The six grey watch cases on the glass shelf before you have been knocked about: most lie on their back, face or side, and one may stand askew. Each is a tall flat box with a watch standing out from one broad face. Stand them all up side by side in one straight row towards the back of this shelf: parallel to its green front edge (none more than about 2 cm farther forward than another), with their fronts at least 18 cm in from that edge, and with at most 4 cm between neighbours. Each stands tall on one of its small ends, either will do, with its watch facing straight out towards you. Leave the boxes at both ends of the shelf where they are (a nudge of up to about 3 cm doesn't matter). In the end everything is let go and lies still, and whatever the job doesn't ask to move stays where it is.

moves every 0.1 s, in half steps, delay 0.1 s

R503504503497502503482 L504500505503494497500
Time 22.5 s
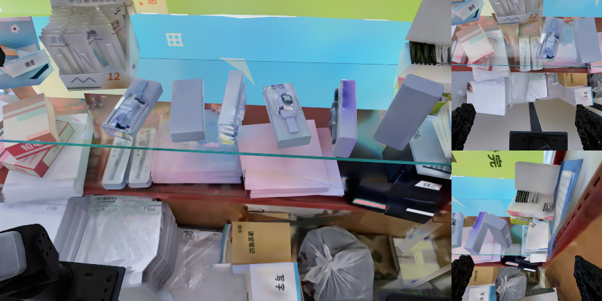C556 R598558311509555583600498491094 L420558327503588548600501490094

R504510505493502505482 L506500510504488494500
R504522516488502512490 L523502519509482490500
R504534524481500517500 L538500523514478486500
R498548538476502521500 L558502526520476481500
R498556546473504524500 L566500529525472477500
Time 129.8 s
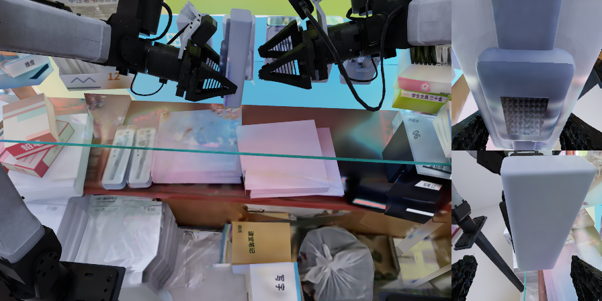C556 R513588355403524498505529596091 L501599357594533496505475403059

R577492518503544481500 L439484556520446502490
R569508510499550477500 L439486558520444502490
R563518515496554476500 L441482561522444502490
R557522524499556477500 L439480562524442501490
R558520530499560477500 L439478562526440500490
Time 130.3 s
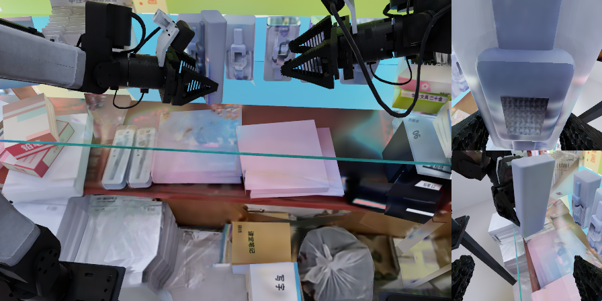C556 R524586355408534518528527592093 L491602363590537525534481408059

R557516533502562478500 L436476561526440500490
R555514534502564480500 L435474562527438497490
R551512533503564481500 L433470562529438497490
R546512533506564482500 L430468561529436497490
R541510531506564482500 L428464560531436496490
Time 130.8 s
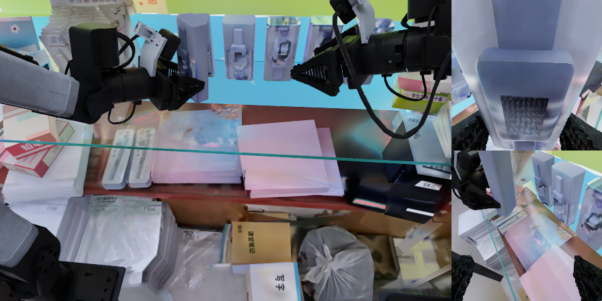C556 R532590356423546543558524578093 L482607369576537553561488422059

R542508533508566484500 L425462559531436496490
R544504534509566485500 L426462557531436496490
R546502533512568486500 L427466554531436496490
R546500533512568486500 L426472550528436495490
R545498531514568488500 L426482546526436496490
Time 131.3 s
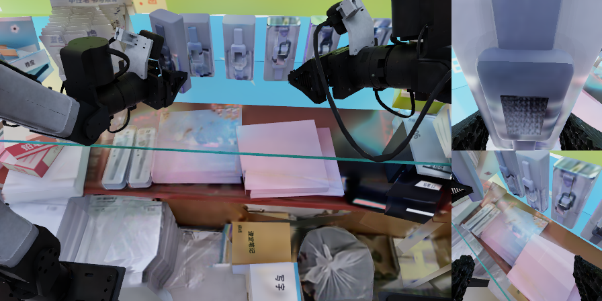C556 R534594357441554560578517561093 L472607375556532576581495442059

R547496530515570489500 L424486542526436494490
R550494527517570489500 L424484542526436494490
R547492526518568491500 L425484544526436494490
R544492523518566492500 L429486542526438494490
R541494520517560495500 L446494548522452495490
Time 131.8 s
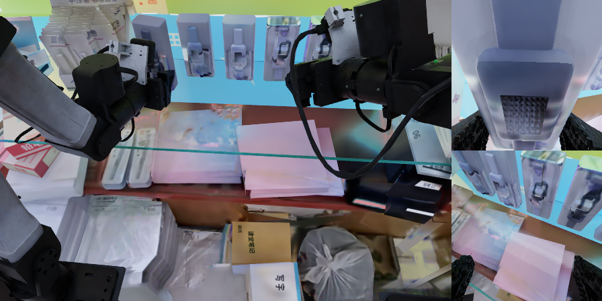C556 R536598358469559575594506534093 L462613382527527593596500472059

R536498520516552496500 L463492552519466494490
R534504520514544496500 L480482556519478494490
R533504521512536497500 L487466547519482494490
R527500519513530499500 L485464543519484494490
R523496519513526499500 L484468539517486493490
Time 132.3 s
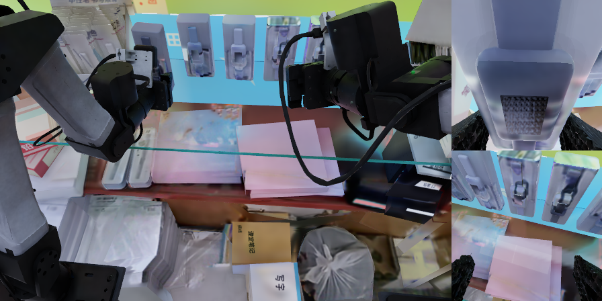C556 R538599357485558580598501518093 L459620388515527595599502484059

R516496517511522500500 L484472539515488494490
R514496518512522502500 L485474537515488494490
R514494518512520502500 L486472534515488494490
R514490518512520502500 L484472530513488495490
R514488518512518502500 L483472531513488495490
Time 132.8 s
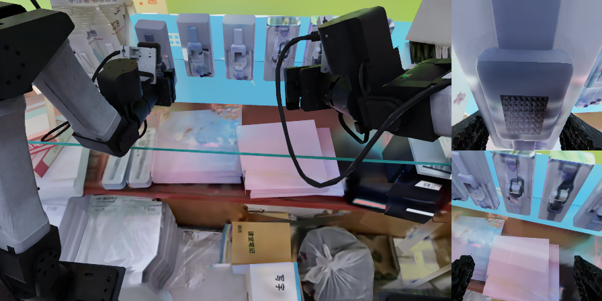C556 R538600357490558581599499513093 L460621392514525596599502485059

R512490519512518502500 L481474534513488495490
R512488519512518502500 L480478530513488495490
R512488519512518502500 L479478524511488495490
R515486520512518504500 L480474519511488495490
R515484520512516504500 L480468519513488495490
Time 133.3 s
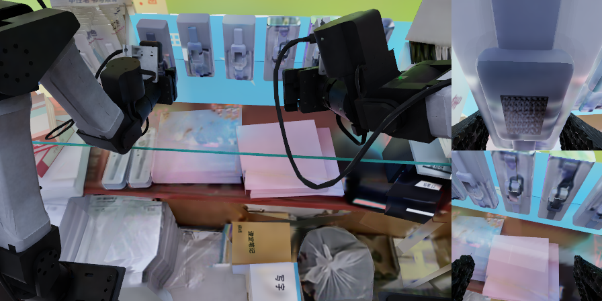C556 R538601357491558581599499512093 L460622394514525596599502485059

R515484520512516504500 L480468519513490495490
R515484520512516502500 L480468519513488495490
R512486519512514502500 L483472516511490495490
R509486516510510502500 L489480509509492496490
R506488510507506501500 L493490505506496498490
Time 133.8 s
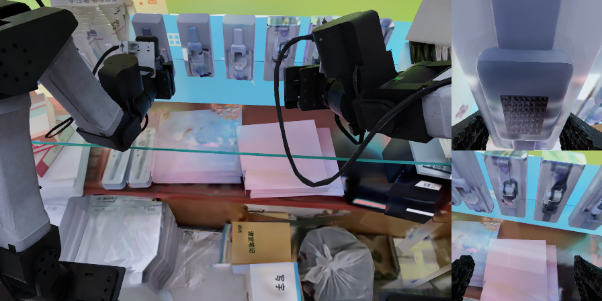C556 R539600358495556583600499507093 L458618396511521597599500488059

R502490506505504502500 L496496502
R501496502
hold
hold
hold
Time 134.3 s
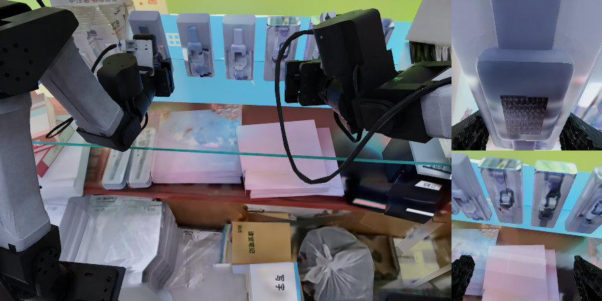C556 R540598360497553585600500504093 L458617396510518598600500490059

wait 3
L503512507496502502490
L504520514494502502490
L505528528493502503490
L506534536493502503490
L506540536493502503490
L506544530493502503490
L504546516491502504490
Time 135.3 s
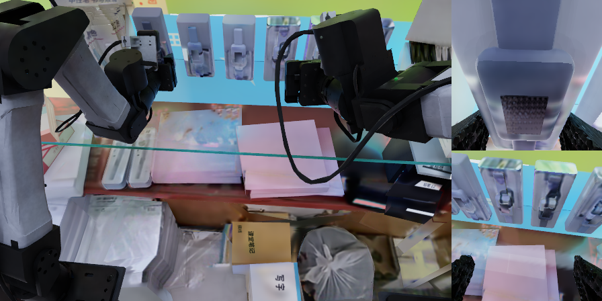C556 R540598360497553585600500504093 L458620403508517598600499492059

L504540505491502504490
L504528498493504503490
L504516498494504502490
L504516498494504502490
L503516497494504502490
L503516497494504502517
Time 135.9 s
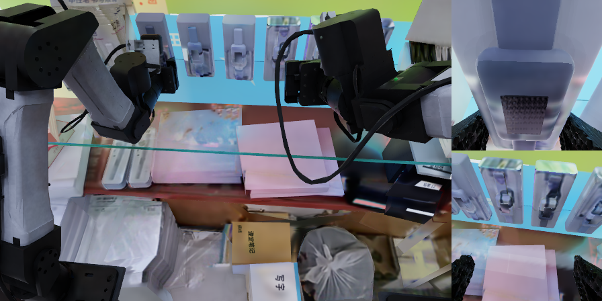C556 R540598360496553585600500504093 L458624405508519598600500492059

L503516497494504502517
L505516496494504502514
L506516498494504502500
L506512498494502502500
L504510498
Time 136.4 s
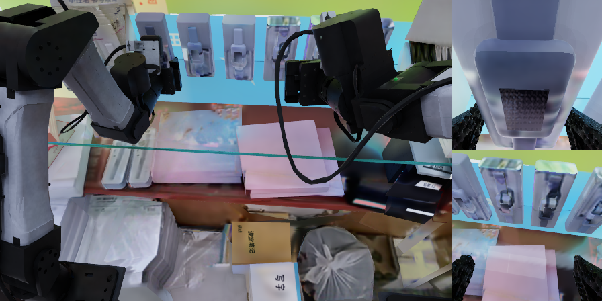C556 R540598360496553585600500504093 L458625405508520598600500491075

L501504491
L500496485499500503500
L498484468
L495476450503500501500
L492472434500500500500
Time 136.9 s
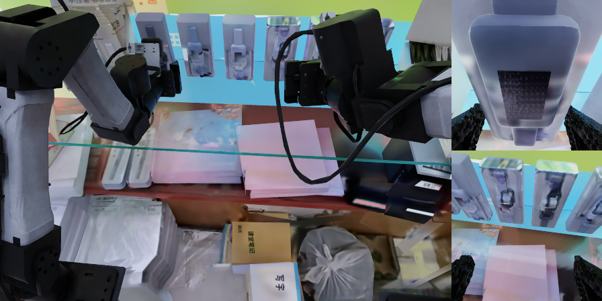C556 R539598360496553585600500505093 L457627403508523597600500491075

L494454433503500501500
L497456425493500503510
L498470416481502506510
L497482434481500506505
L498478432477502507510
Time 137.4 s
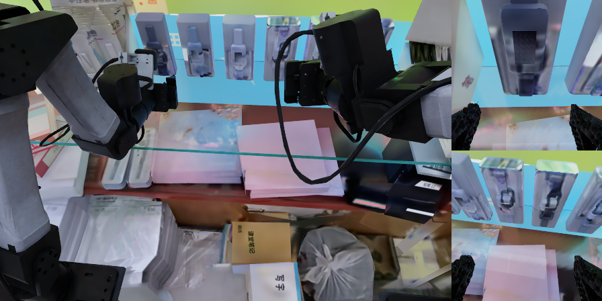C556 R539598360496553585600500505093 L456625391510530595599502489084

L502474421471504508510
L508460410466506507505
L512450413467506505500
L511462417466506506500
L508476419462506507500
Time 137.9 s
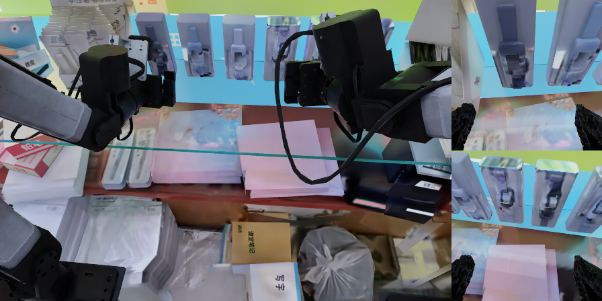C556 R539599360496553585600500505093 L459612378514541590599503483094

L508474430466506507500
L511458443474506504500
L512454456483506501500
L513456462487504499500
L509466470492502497500
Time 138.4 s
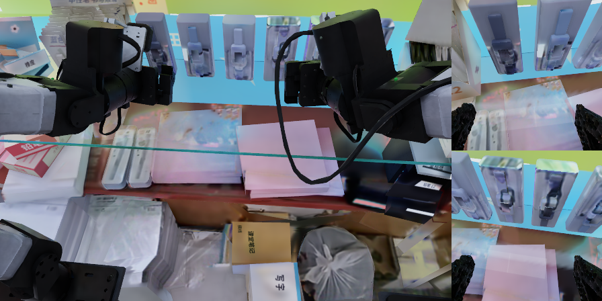C556 R539599360496553585600500505093 L461604369517553583598503478094

L508468477
L505474485
L504474490
L505474491505500496500
L506472493507500495500
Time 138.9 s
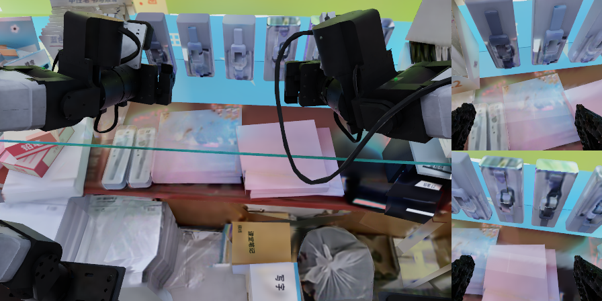C556 R539599360496553585600500505093 L462602367517557580597503477094

L507472495507500495500
L505472496507500495500
L503476497507500495500
L499484498
L500494500
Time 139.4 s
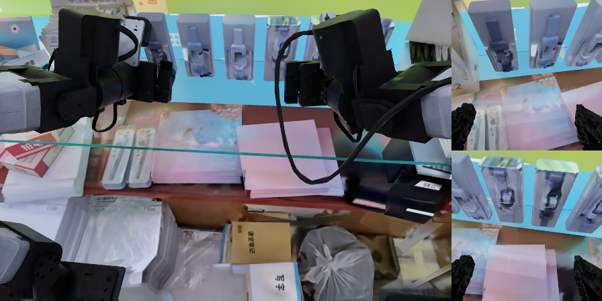C556 R539599360496553585600500505093 L462599366519555581597501477094

hold
hold
hold
hold
hold
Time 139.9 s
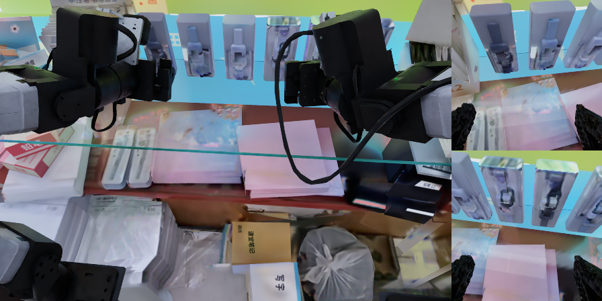C556 R539599360496553585600500505093 L462599366519554582597501477094

hold
hold
hold
hold
hold
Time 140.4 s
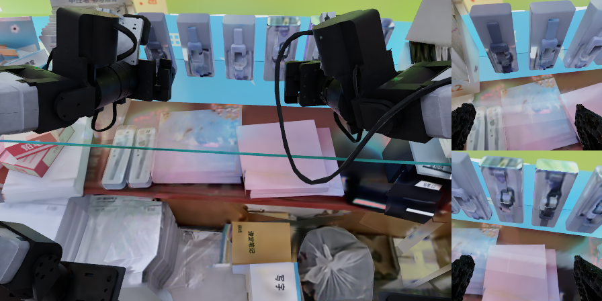C556 R539599360496553585600500505093 L462599366519554582597501477094

hold
hold
hold
hold
hold
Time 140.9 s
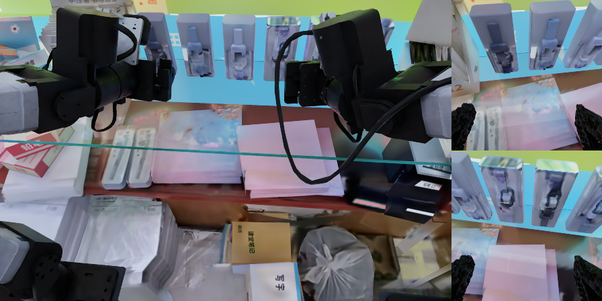C556 R539599360496553585600500505093 L462599366519554582597501477094

done
